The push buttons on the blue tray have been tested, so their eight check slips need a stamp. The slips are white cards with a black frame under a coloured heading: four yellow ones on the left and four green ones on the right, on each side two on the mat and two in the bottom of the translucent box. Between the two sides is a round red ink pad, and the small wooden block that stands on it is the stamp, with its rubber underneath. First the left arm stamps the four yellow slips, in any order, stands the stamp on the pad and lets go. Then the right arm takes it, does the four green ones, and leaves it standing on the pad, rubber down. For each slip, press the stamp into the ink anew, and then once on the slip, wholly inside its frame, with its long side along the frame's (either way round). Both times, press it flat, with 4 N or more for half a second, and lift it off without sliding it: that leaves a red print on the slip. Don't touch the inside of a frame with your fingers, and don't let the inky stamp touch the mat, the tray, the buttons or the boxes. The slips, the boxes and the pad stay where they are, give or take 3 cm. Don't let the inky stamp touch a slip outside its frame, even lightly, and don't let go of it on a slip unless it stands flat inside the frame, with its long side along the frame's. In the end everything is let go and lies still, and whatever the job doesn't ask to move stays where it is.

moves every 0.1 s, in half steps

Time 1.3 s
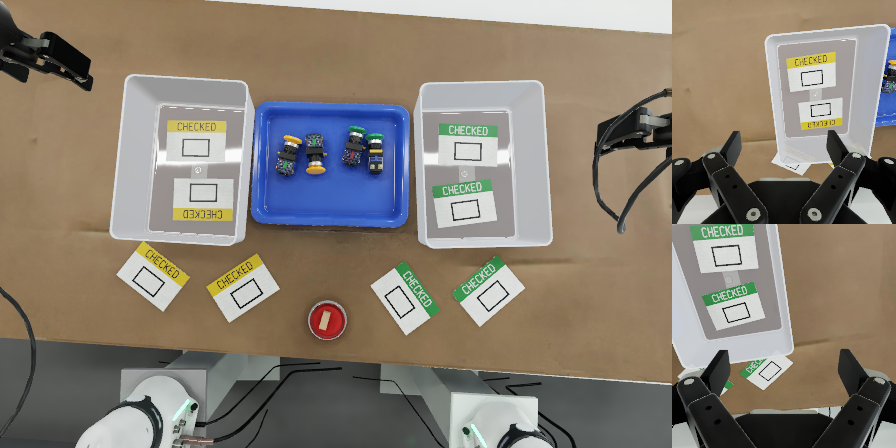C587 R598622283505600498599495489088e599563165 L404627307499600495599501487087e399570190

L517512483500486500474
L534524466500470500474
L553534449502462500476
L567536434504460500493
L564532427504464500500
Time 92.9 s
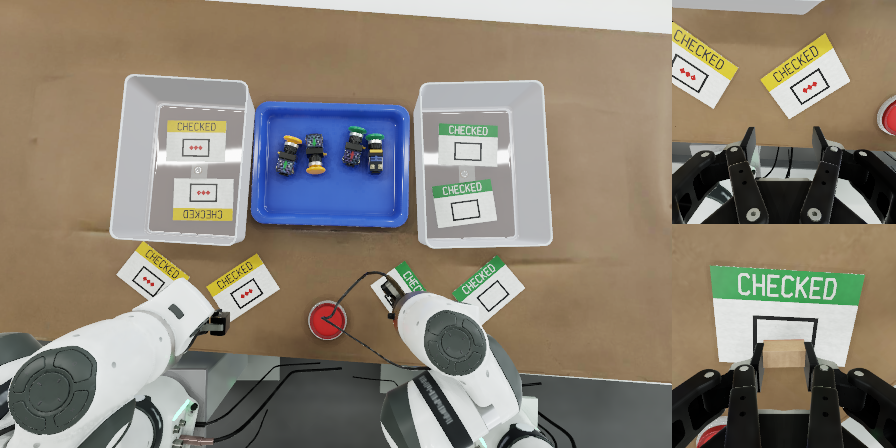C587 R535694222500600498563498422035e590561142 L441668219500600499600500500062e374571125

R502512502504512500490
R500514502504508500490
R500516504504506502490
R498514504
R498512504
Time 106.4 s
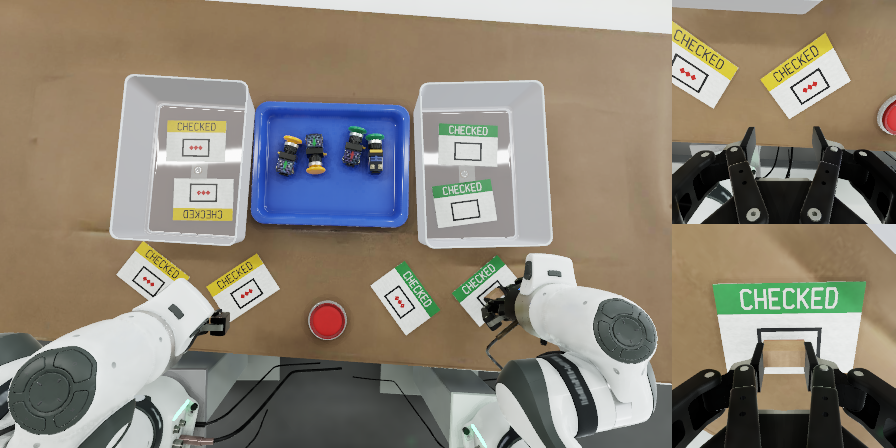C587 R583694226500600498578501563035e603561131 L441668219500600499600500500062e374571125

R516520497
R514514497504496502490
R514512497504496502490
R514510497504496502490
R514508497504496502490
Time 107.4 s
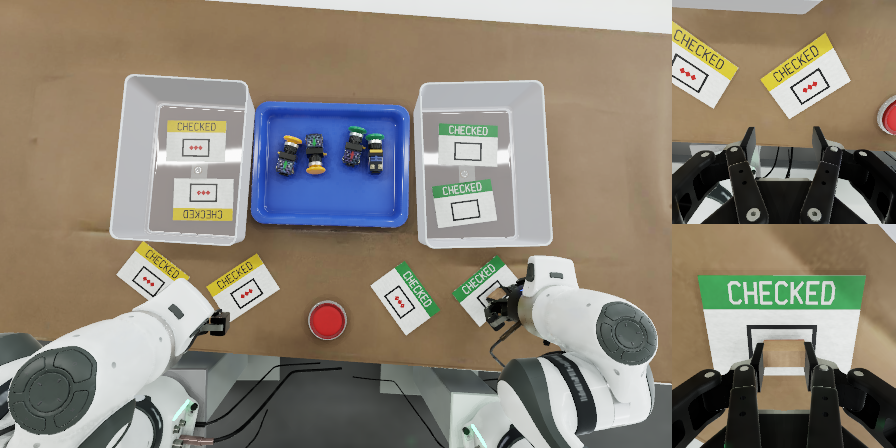C587 R586697226500600499577500564035e602561132 L441668219500600499600500500062e374571125

R496494498
R496494498
R496494498
R496494498
R498494498
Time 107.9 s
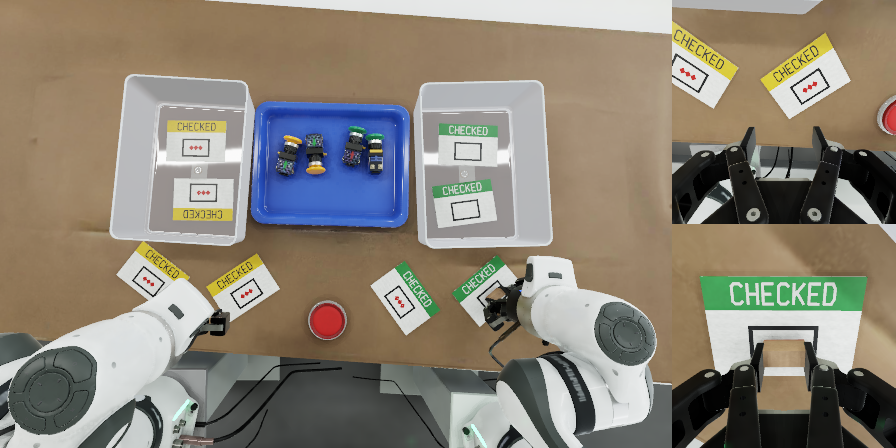C587 R585697226500600499576500564035e602561132 L441668219500600499600500500062e374571125

R498494498
R500496500
R500496498
hold
hold
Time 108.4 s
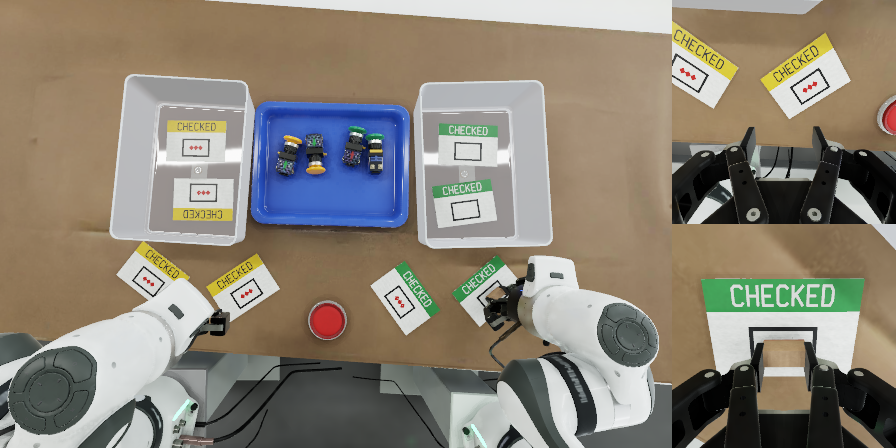C587 R585696226499600500577500564035e602561132 L441668219500600499600500500062e374571125

R500506496
R502514496
R500518496
R500522500
R500528502
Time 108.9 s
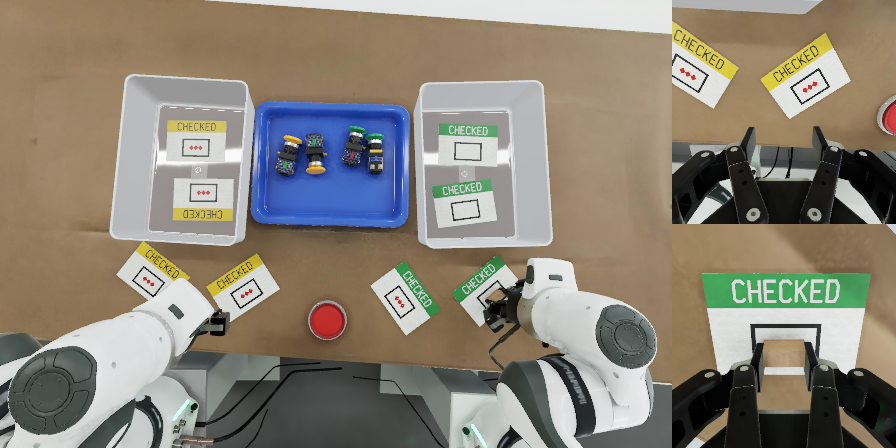C587 R585697225500600499577501564035e602561132 L441668219500600499600500500062e374571125

R498532506498500498490
R500538502
R500544500
R500544498
R502544494
R502544494
R502544494
R502544494494500498490
R502544494494500498490
R502544494494500498490
R502544494494500498490
R502494494496500498490
R502446494498500500490
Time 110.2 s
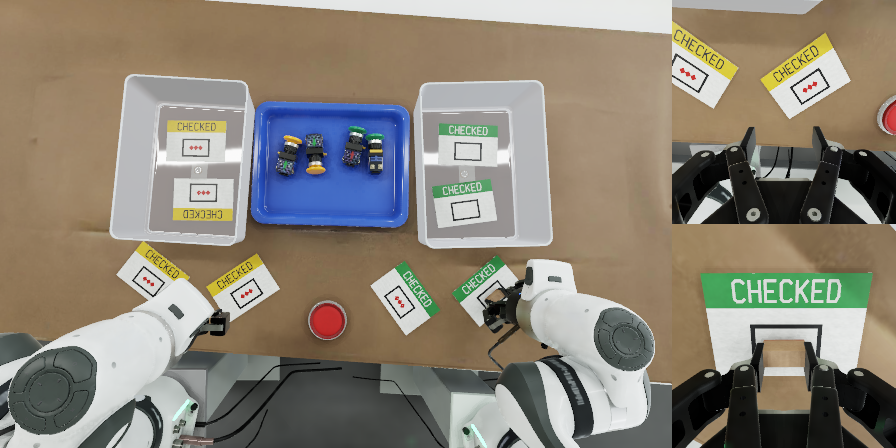C587 R585698225500600500577500564035e602562131 L441668219500600499600500500062e374571125

R474436491498502500490
R444430493502506500490
R420440494502508500490
R401460491502512498490
R393474489500512498490
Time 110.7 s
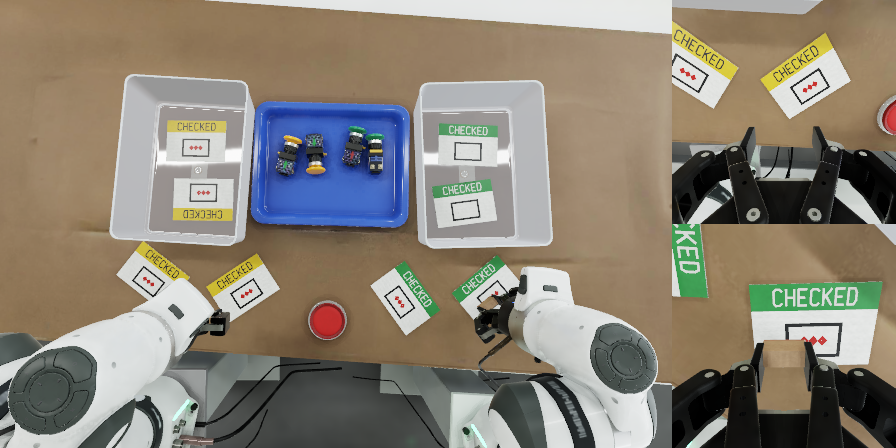C587 R576688222500600501578499562035e603564121 L441668219500600499600500500062e374571125

R391482492498512500490
R418488494496510500490
R418490496496512500490
R412494497496512500490
R396494495496514500490
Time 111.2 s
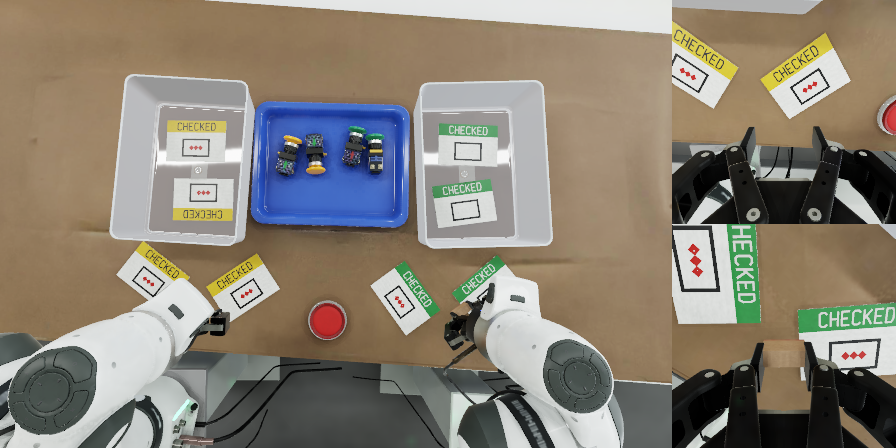C587 R562685220500600503581499558035e602564120 L441668219500600499600500500062e374571125

R412500497494510500490
R408504497492510498490
R402506499492512498490
R388508498492514500490
R404510499492510500490
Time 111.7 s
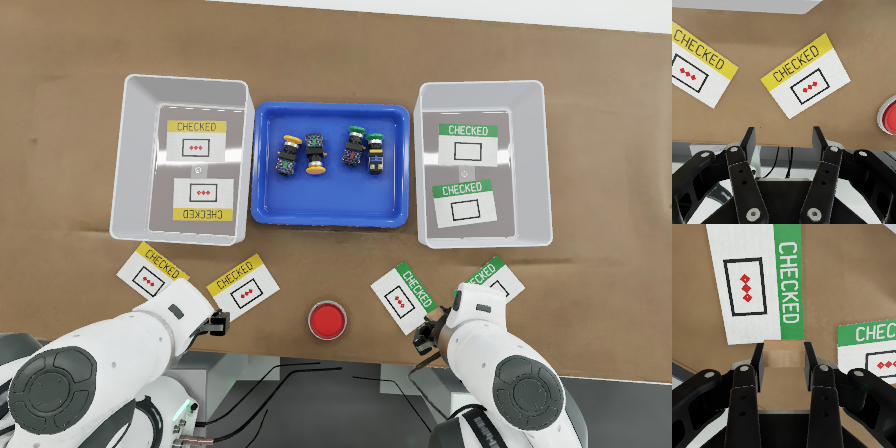C587 R548683218500600504584498554035e600563122 L441668219500600499600500500062e374571125

R400512497490510501490
R396514497490512501490
R384512496492514500490
R402514497492510500490
R398516495492510500490
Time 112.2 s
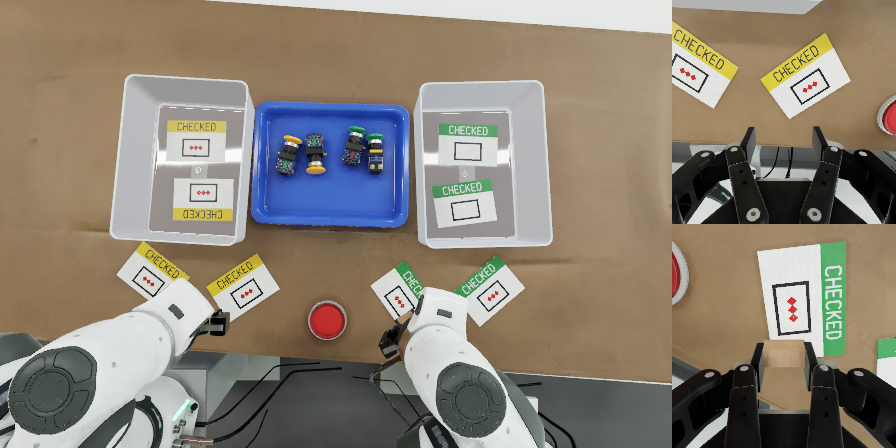C587 R534683216500600504587498550035e597562128 L441668219500600499600500500062e374571125

R394516495492512500490
R382516494492514500490
R400516497492510500490
R398520497492510500490
R396522499492510500490
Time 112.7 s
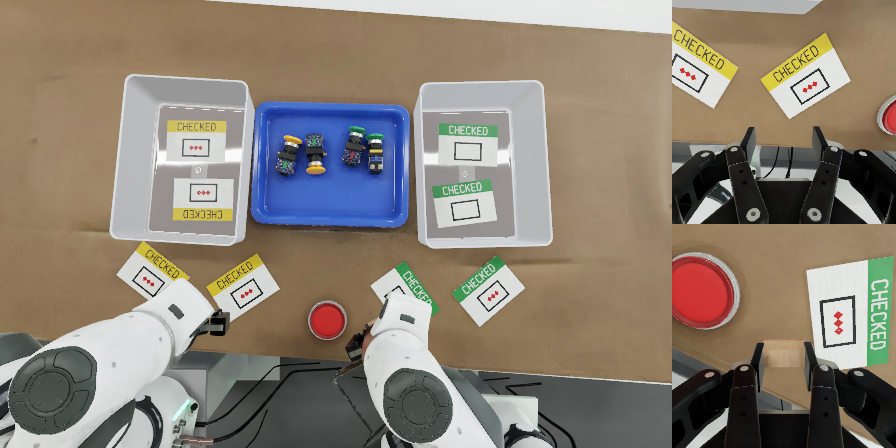C587 R520683213499600502589500545035e593561135 L441668219500600499600500500062e374571125

R386524498494512498490
R404522501496508498490
R406528503496506498490
R414532504496504498490
R416534506
